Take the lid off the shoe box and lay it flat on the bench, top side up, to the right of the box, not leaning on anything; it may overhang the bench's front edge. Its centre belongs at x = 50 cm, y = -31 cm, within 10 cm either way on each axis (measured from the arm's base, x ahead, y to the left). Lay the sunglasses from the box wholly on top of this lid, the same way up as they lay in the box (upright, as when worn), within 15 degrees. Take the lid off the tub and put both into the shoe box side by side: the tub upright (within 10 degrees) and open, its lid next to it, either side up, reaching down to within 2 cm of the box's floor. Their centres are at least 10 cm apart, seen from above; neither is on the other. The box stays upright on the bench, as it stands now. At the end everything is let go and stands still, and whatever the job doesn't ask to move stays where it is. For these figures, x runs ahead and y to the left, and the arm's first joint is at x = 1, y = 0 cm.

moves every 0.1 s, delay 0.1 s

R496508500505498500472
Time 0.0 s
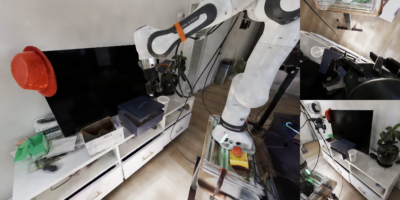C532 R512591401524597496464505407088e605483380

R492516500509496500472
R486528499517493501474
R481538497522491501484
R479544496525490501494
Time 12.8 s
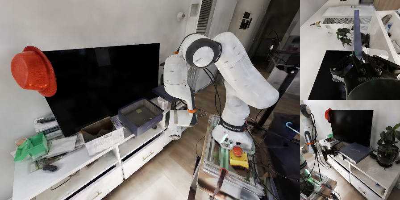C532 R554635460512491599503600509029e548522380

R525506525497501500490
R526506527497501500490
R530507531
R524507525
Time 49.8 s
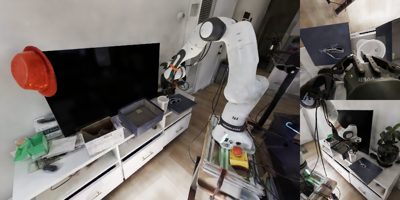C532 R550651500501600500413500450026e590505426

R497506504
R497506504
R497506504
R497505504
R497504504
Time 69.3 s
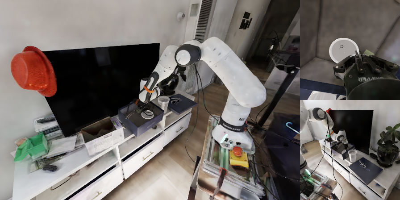C532 R488677471492599508410489541009e554530415

R503493497
R501498499
hold
R500503502
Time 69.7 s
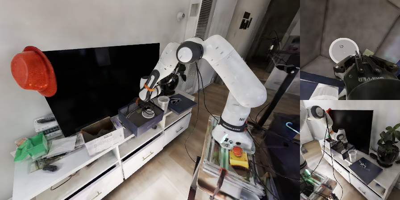C532 R488674470493599508409491541009e554527413

R499503502
R498503502
R498503502
R498503502
R498503502
R498503502
R497502502
R497502502
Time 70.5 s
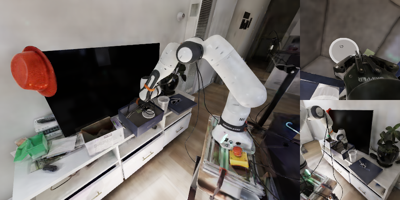C532 R489675470494600507409491542009e554527413

R497501502
R497501502
R498501502
R498500501
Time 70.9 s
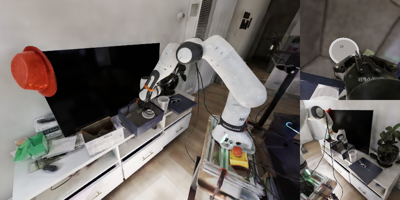C532 R488675471493599508409491541009e554528413

hold
hold
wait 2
R493500493
R486500486
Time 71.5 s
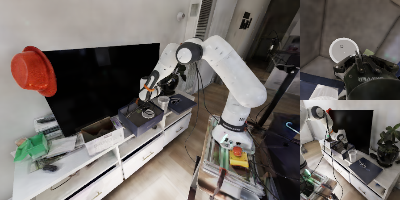C532 R488675471493599508409491541009e554528413

R476501476
R469502468
R474502473
R474503473
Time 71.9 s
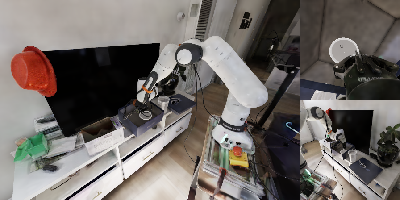C532 R480675463492599508409489541009e552529410

R474503474
R479502480
R479504480
R481505482
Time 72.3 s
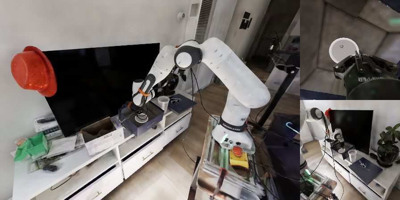C532 R472676455492599508409489541009e548531405

R486505487
R488509490
R491511492
R493512494
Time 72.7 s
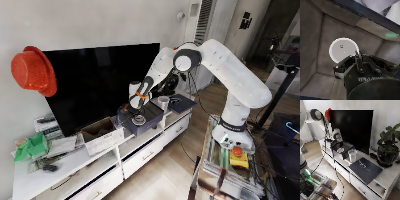C532 R467678451492599508410489541009e546534403

R495509496
R497508498
R498508499
R498508499
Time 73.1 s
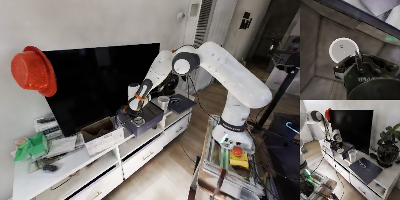C532 R466681449492599508410489541009e545537402

R499509499
R498509498
R498508498
R498505498
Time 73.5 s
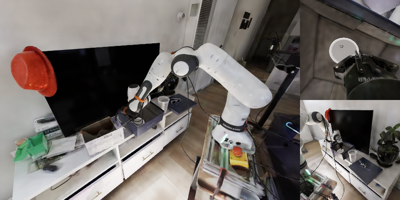C532 R466683449492599508409490541009e544539402

R499503499
hold
hold
R500501499500501499514
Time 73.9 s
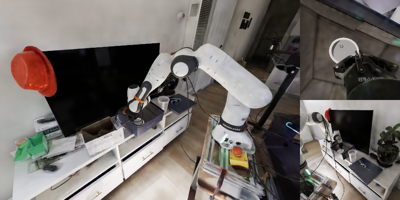C532 R465684449492599508409490541009e544540402

R500501499500501499513
R500501499500500499513
R500501499500500499505
hold
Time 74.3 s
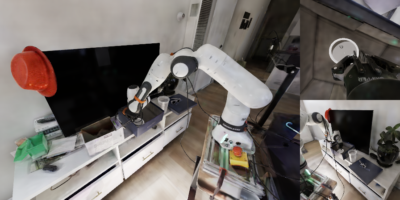C532 R465684449493599508409490541023e544540402

hold
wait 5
R501492499
R502485499
R503471500499500500510
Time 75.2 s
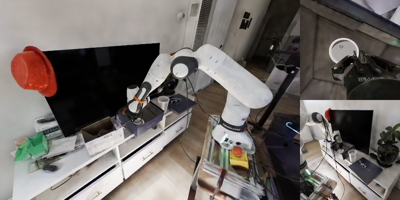C532 R465684449493599509409490541023e544539401

R505457499499500500510
R509439500499500500508
R515426499
R521421499
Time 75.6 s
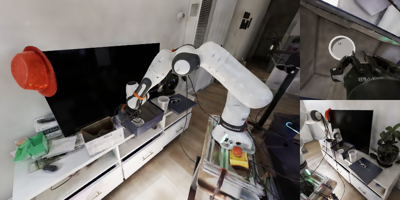C532 R464672452493599509410490542033e547532400

R525421499
R533431502498495499500
R540441506498491499500
R548459511499487499500
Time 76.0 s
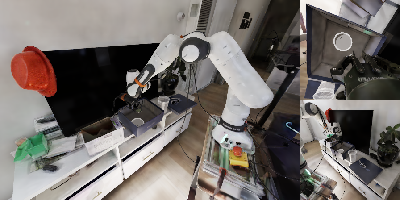C532 R467652455492599508410490542032e553519399

R553473515499484499500
R550483514499485499500
R549489515499484500500
R546492515499482501500
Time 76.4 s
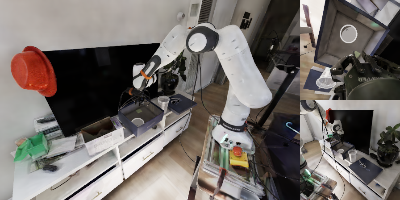C532 R480646461494600506406492533032e561511402

R546493516500481502500
R535493511500484502500
R535492512501484502500
R536492513501482503500
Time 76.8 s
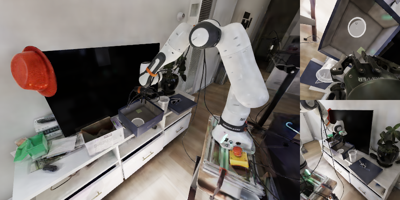C532 R492647468495600504402494521032e566508406

R538492514501481503500
R542493517501481503500
R544492519501481503500
R542492518501481503500
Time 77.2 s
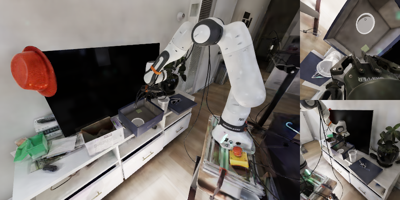C532 R503647474494600502400494506032e571506411

R542492518501481503500
R541492517501481503500
R540492517501481503500
R540492517501481503500
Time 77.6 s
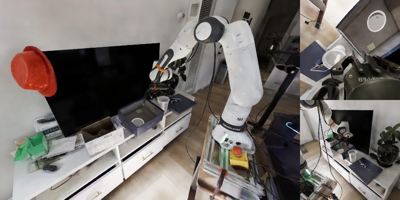C532 R516647482494600500401494491032e576504415

R540492517501481503500
R541493517500481503500
R531493511500484503500
R531493511500484503500
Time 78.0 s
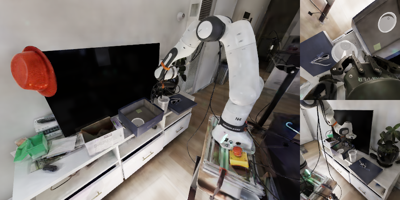C532 R528647490494600499403494476032e582504419

R532492510500484503500
R533492511500483503500
R526492506499487502500
R523491504499488502500
